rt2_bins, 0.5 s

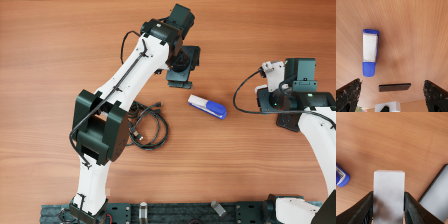R 324 -243 115, 44 9 -89, 24 -97 2, 31. L 389 -36 126, 0 -43 -90, 96 -27 12, 70. Camera 20 24 888, 32 2 -95, -1 -100 -2

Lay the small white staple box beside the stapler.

0 124 149 97 129 132 138 174 128 128 128 128 128 128 49
